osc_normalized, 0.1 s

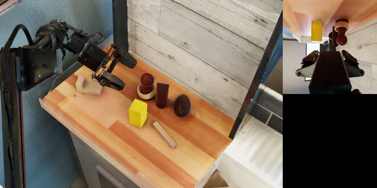R 357 173 98, 31 -84 -45, 94 35 -1, 55. Camera 38 -166 672, 43 40 -81, 68 -74 0

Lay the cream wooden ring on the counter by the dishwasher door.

[0.029, 0.015, -0.023, 0.053, 0.002, 0.000, -0.97]
